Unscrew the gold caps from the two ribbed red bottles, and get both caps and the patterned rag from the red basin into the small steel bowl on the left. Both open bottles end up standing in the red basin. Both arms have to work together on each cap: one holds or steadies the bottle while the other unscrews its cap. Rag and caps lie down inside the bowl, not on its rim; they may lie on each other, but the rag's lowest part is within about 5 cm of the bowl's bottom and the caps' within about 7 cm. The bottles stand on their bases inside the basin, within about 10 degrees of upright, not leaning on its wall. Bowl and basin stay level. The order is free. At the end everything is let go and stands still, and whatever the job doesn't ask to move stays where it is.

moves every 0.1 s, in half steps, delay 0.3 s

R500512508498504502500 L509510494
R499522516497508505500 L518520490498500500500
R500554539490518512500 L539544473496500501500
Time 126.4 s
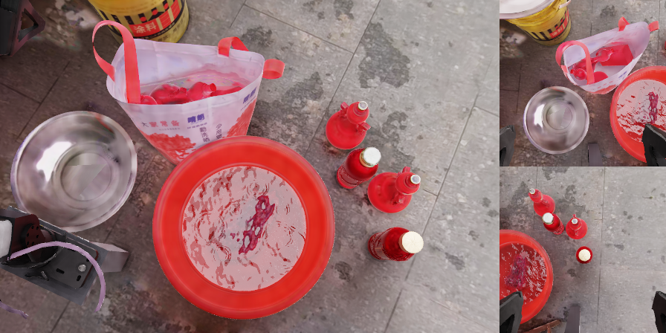C576 R590609257520588543591499459090 L425608328518587546592501462090

R500582559488528519500 L559558461494498501500
R501610580483540526500 L577578449495496503500
R503624591482552528500 L585590449495490503500
R505626599480558531500 L588598451497486503500
R505628599480562531500 L589598457496482501500
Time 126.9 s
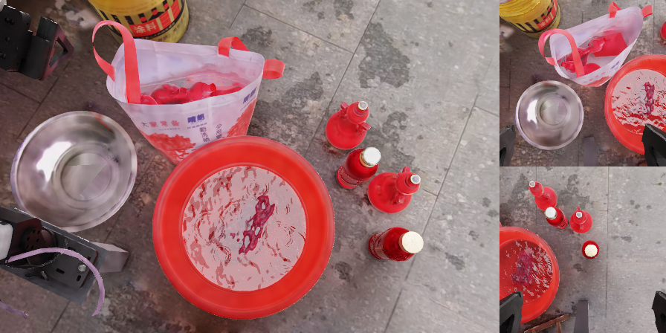C576 R589621264514593533588504452090 L436620321519590539590501456090

R505624599482564530500 L589594459498480500500
R502614604483564528500 L594596462498478498500
R498610607484562530500 L596604461496480501500
R492614606482562532500 L596606459496480501500
R487620601481562535500 L600606458496482499500
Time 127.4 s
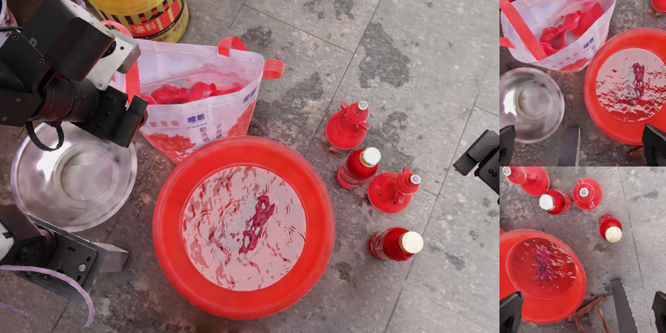C576 R589648280502599512568507427090 L454640308515594532588502453090

R481624594477560538500 L601606456496482499500
R474624581477556538500 L599610456495482497500
R467624568477550536500 L597614457496484499500
R458626544476542532500 L592620460496486499500
R452624533477534527500 L590622462495488497500
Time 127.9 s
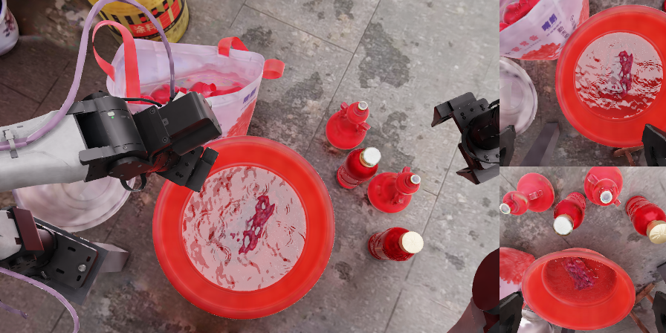C576 R591674304487599503537508407090 L474663296510596525589503454090

R446622516480526523500 L591624468497488495500
R447620509483520518500 L592626470496490493500
R453602500488514513500 L584634472496490493500
R462586502496510509500 L574642472496492493500
R472558502497506505500 L561646477496494493500
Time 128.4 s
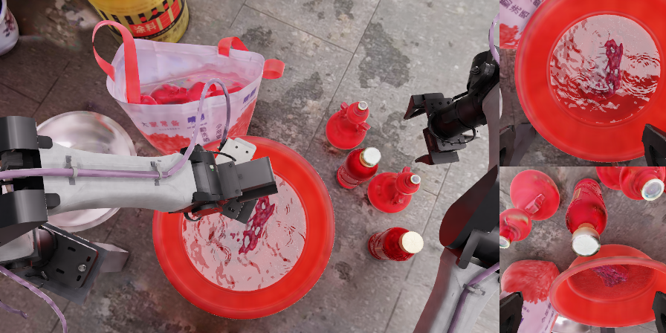C576 R586701314472596498515502401090 L490691286505598521590505457090

R477546499497504505500 L553652479496494493500
R482534494495504505500 L544646485499494494500
R484524491495502505500 L538640488499496494500
R485516489493502506500 L529616492499496494500
R485514485493502506500 L521596493
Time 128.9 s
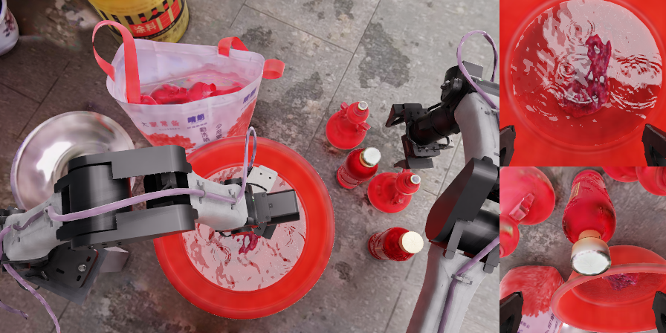C576 R582714316469595498511502401090 L501722281505598519591503458090

R484514483491502506500 L513566495
R484514483491502504500 L507548494
R486512484493502504500 L501528494
R486510484493500504500 L494518493
R491506488495500503500 L489514494499498506500
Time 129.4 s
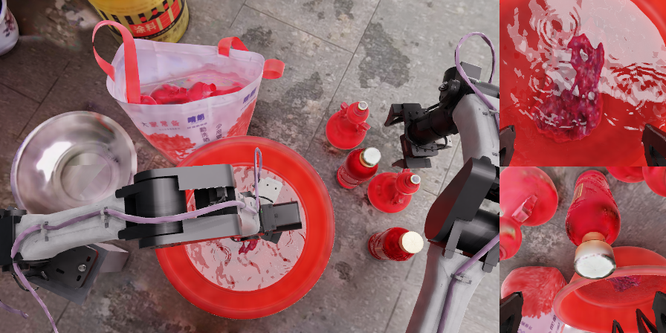C576 R582715316469595499510503401090 L506742280509598519591500459090

R496502493 L485514495497498507500
R499500496 L482514494498498509500
L480514494498498509500
L483510496500500508500
L489506496
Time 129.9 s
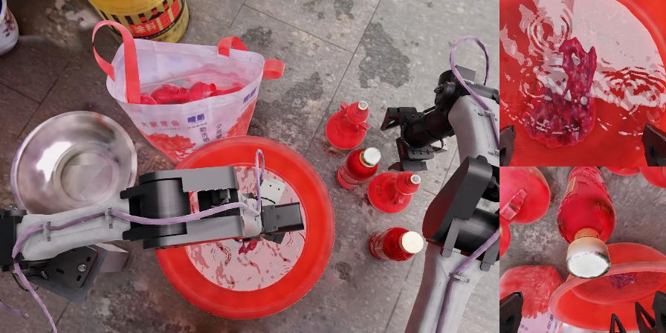C576 R580716314467594497510500400090 L508744280511597520592498460090

L496500499
hold
hold
hold
hold
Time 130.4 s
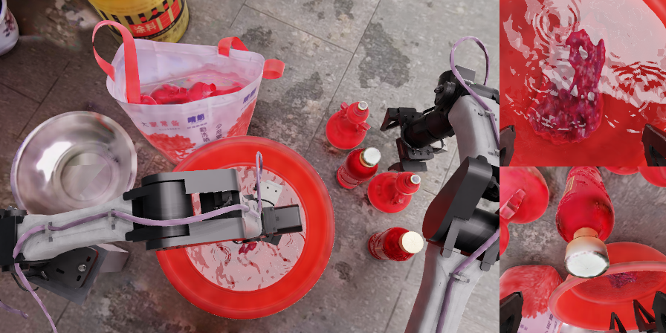C576 R580716314467594496510499400090 L506745279507598519592501460090

hold
R496508499 L500514502500506498500
R490518500 L500530500500512498500
R477540499 L498568498500526498500
R468554503 L497596497500538498500
R464566504 L499612494500546498500
R466570505 L505612493499550496500
R473564510 L515594495498542492500
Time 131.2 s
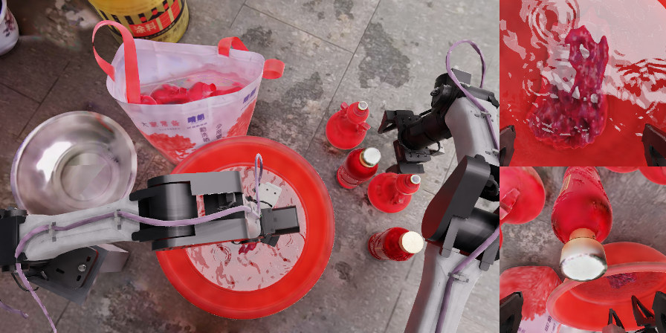C576 R578719313467594495510498400090 L504752279507598519589502455090

R482558512506502499500 L522578497498532490500
R488542513506502499500 L525560501500522492500
R492530512506502499500 L521550502500514492500
R497512517507502496500 L515536503499508494500
R500502518507500496500 L511530502499506494500
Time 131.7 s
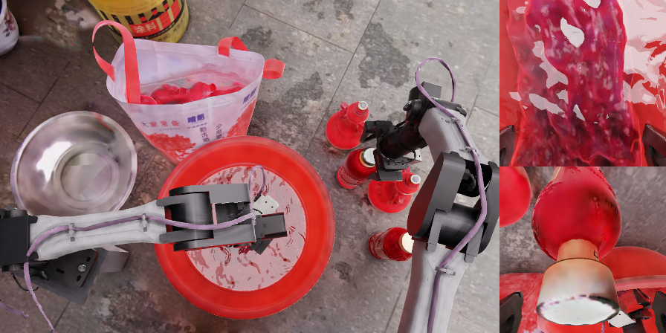C576 R571732312466594493510497401090 L502774277509598516577503436090

R501500512 L509522502499506494500
R500500510 L506516501499506494500
R502500508504500499460 L504512501499506494460
R502500508504500499460 L504512501499506494460
R501500506502500500460 L498514502499506496460
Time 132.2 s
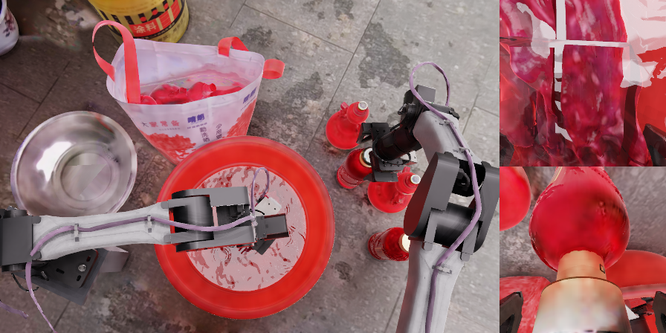C576 R571735312467594495510498401090 L503778277509598516576503435090

R501500504502500500460 L500514500499506494460
R500498502500500500460 L498514502499504494460
R500498502500500500460 L495518505501504494465
R500498502500500500460 L493518506501504496466
L493518508501504496466
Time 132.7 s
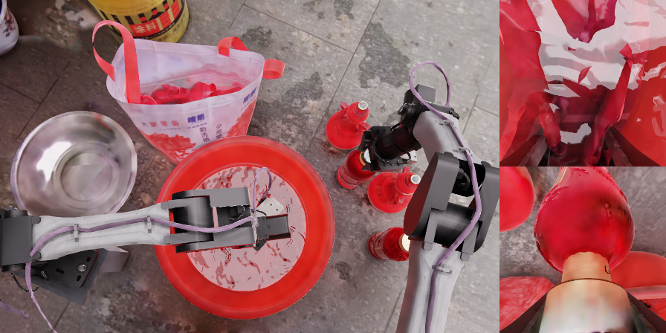C576 R571735313467594496510499400044 L505778277510598515575503434035

L490518508501504496467
L488500511
L488482511
L483434514
L481388514502504500469
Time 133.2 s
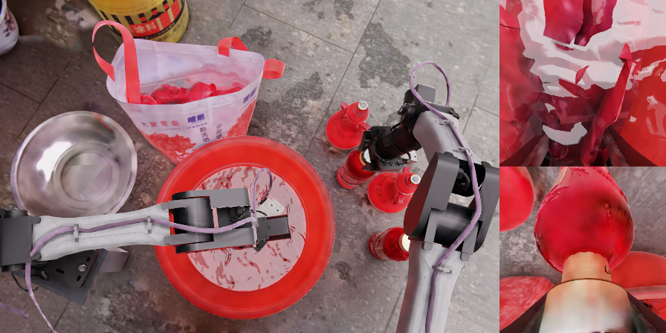C576 R571735313467594496510499400044 L505778276511598515575502434034

L491344516502502500471
L527318519502502491489
R500486502 L539306520503502487492
R500474502 L531308520503502487492
R500438502 L489324527502494491492
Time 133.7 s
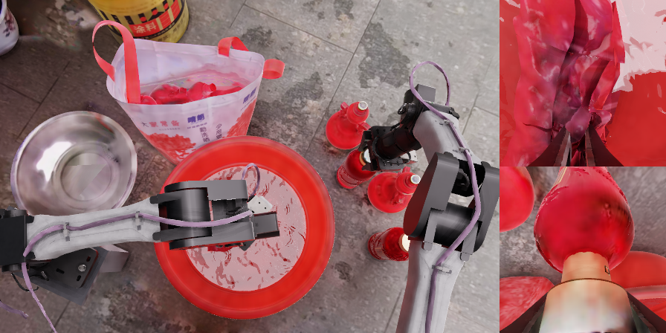C576 R571735313467594496510499400044 L496763276507599514575504433009

R500402502 L454338532502486498492
R500356502500498500490 L402380547500470500492
R502310512 L369416558500456502492
R506272529510496498490 L349450567502442500492
R508256539516496497490 L349468571503436495492
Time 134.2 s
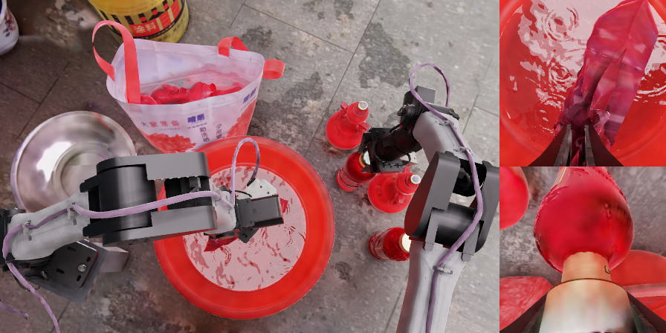C576 R570734310467594493510496401044 L496729280512598515577500437009

R498260529514494499490 L362470574508434490492
R488272511510494500490 L374470580511434485492
R444300485504492501490 L377472583513436485492
R405322467502492502490 L370476583514436487492
R361360454502494502490 L366482580514440489492
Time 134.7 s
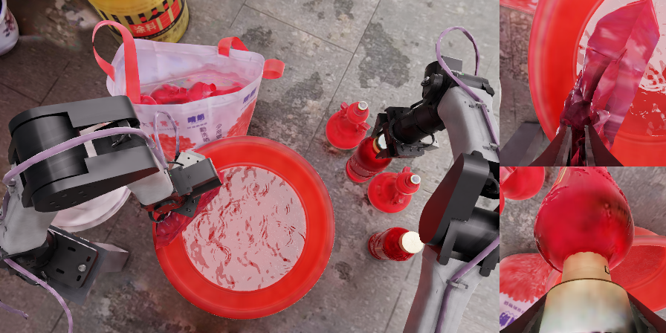C576 R571702314468595495511498401044 L457721291498599514597506475009

R334392449503496503490 L363488576514446491492
R328418453507498505490 L360498571515452493492
R335430464511502504490 L358508565515458495492
R344432476517506504490 L355526551511466496492
R347428481519510504490 L353540537508470498492
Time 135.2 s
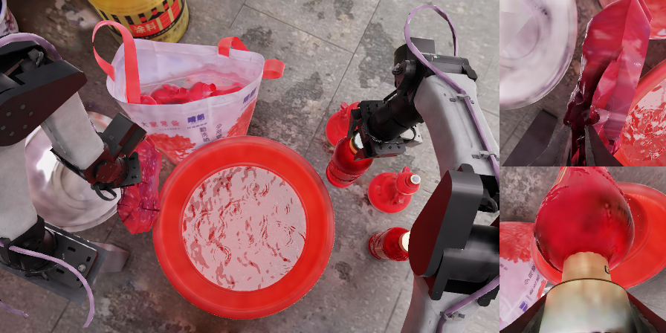C576 R549686305470595487519493402044 L427720302492599514597504522009

R343426484520510506490 L357556530510476498492
R339428481518510508490 L361566530512482499492
R340446477516510509490 L365582527515486501492
R345462474514510509490 L368590524513488501492
R367498479512510510490 L400614521511494502492
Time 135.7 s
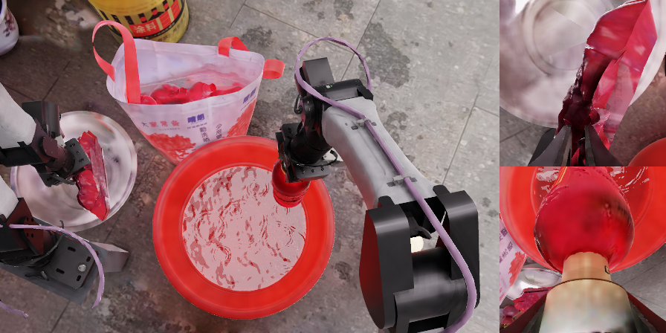C576 R516684294473595486523492403044 L395729307489599510582503557009

R385530488510510510490 L426632520511498502492
R423570502510510510490 L466642513509506502492
R449608509508510509490 L492638510508508500492
R479622515508510507490 L501602506506508501492
R490618519508508507490 L505572497502506500492
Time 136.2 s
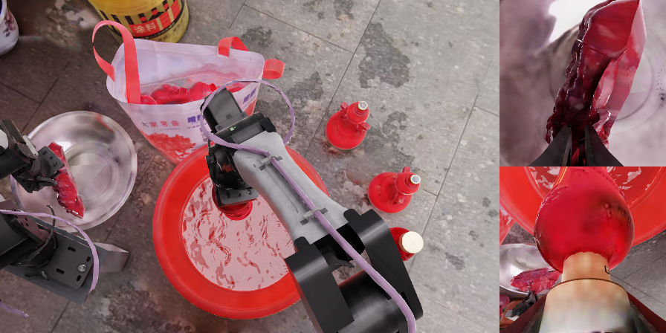C576 R484690285472595489525496403044 L372758310486598512572502569009

R489596527512506510490 L506538491
R483578536515504511490 L508526488498506498492
R482554539517504513490 L509516486498506498540
R481540537515502511490 L513512483497506497540
R481516537515502511490 L511508483496504499540
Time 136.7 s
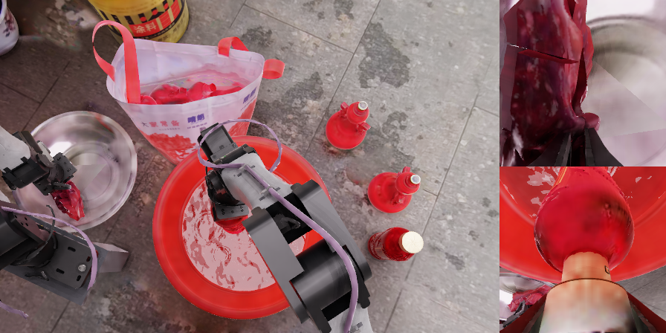C576 R485719282473595486521492403044 L371772312485598516573500568009

R481500537514502509490 L503504483496502501535
R482484539512502510490 L501486487496502501527
R484476538512502510490 L501468484496502501511
R485472536510502508490 L499422484
R486472532510502508490 L498380492
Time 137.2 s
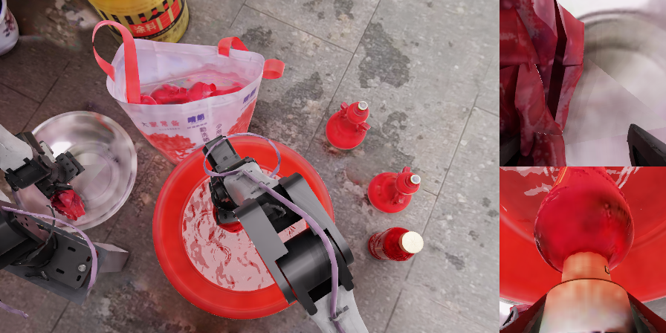C576 R484729282472595488521494402044 L372774313488598517575498566079

R487474527508502507490 L504352509
R489474525508502507490 L507344533504498507500
R487474523508502507490 L522350544506498507500
R488476521508502507490 L534358544505498505500
R488476521508502507490 L531392528502494502500
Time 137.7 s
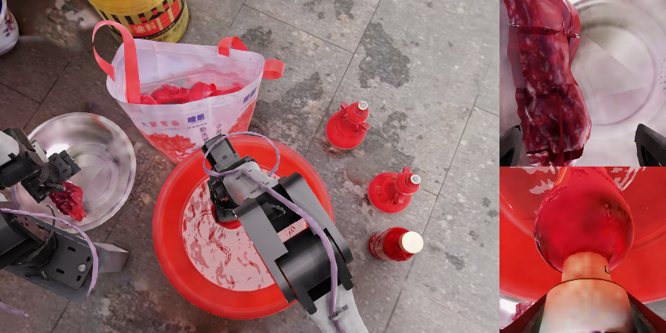C576 R484729284471595489521495402044 L375756308489599512575500566080

R489478517505500505490 L523422511500492500500
R491478514505500505490 L512460498498492498500
R493478514505500505490 L505478493498492498500
R492480512 L500486500
R495486507 L497486507
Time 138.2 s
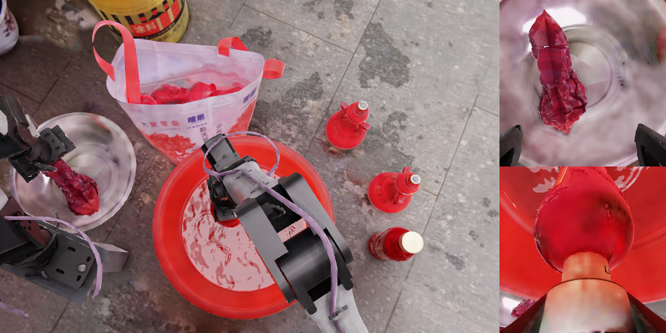C576 R483729284471595490521496402044 L381734316487598515577500564080

L494484511505498503500
R501506494 L493484514505498505500
R504508491 L494486511505498503500
R504508491 L496490509
R504508491 L498496502
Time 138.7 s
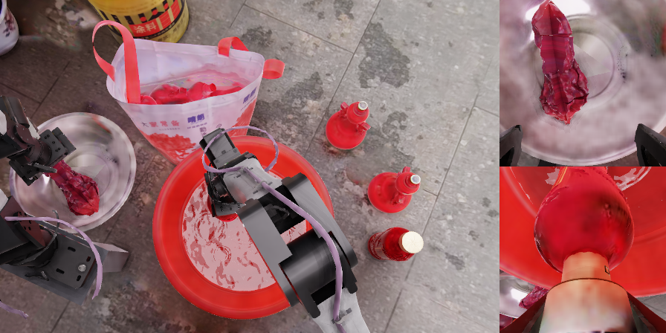C576 R482725287468595494520500402044 L382733314488598513575501566080

R504508491
R503508493
R503506495
R502504498
R502504498
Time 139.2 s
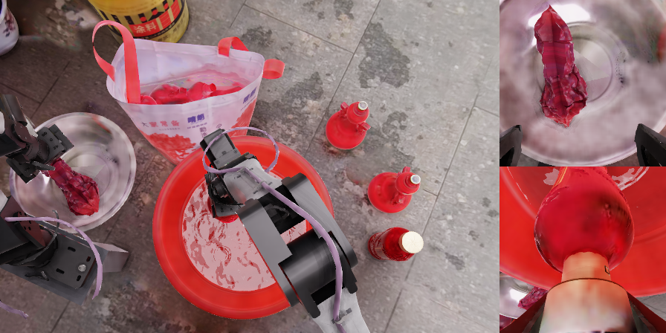C576 R482726287468595493520500402044 L381732315487598514574500567080

R502512498
R501518496
R502530498
R502544498
R501550496
R503554495
R503546495
R500536500
R497526503
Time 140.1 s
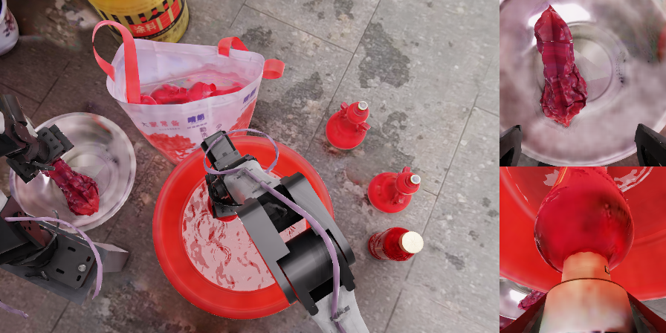C576 R482728287468595493520500402044 L381732315487598514574500567080

R497520505
R497520505500500500540
R498520500500500498540
R500520500498500498539
R515530485494500493508
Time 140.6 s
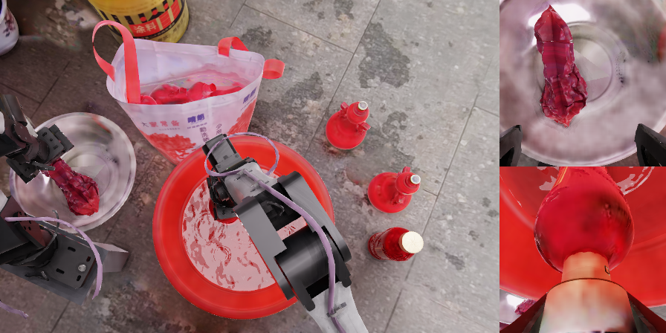C576 R482731286468595493521499402046 L381732315487598514574500567080

R523536475492500490500
R523536473492500490500
R518526480494500491500
R514512489497500495500
R509504496
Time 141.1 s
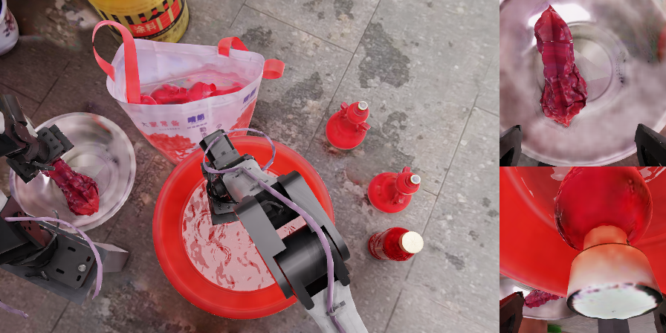C576 R480731289465594495521502402088 L381732315487598514574500567080

R505502497
R505504497498500509500
R502508498496500521500
R500512502493500542500
R493514506489500564500
